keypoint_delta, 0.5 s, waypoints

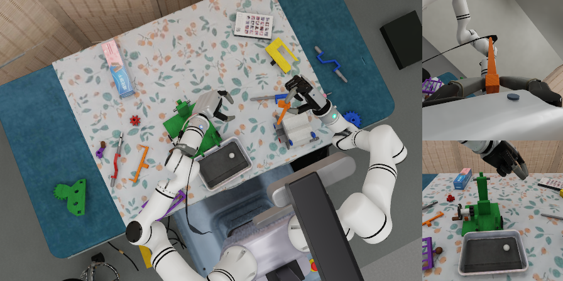R 217 1036 214, -83 -21 -52, -23 -72 65, 14, tips -11 77 128, -9 117 134, -17 87 82, -34 86 77, -53 91 74. L 71 1188 232, 80 59 -12, -6 27 96, 44, tips -5 62 135, -4 128 143, 7 85 85, 25 87 81, 44 93 78. Camera 1385, 0 99 11, 100 0 0

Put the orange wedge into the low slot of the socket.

R503499502497483510504504492i500500500 L521494510546414462528402492t500503499i500496499
